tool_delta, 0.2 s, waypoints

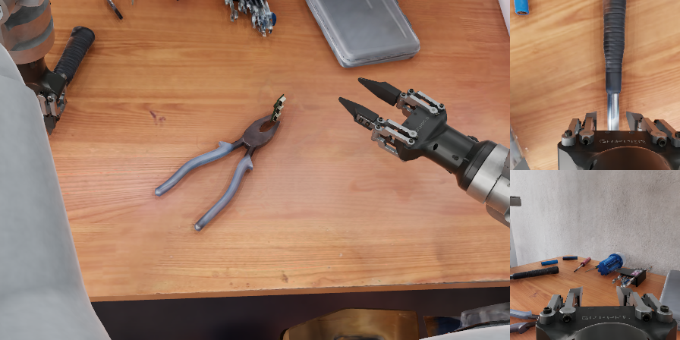R 259 754 585, -77 13 62, 63 3 78, 45. L -154 837 545, 1 100 4, 97 0 -25, 40. Camera 855, 14 85 51, 99 -16 0

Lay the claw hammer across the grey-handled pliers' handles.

R500500500500500500501 L500502500500500500495
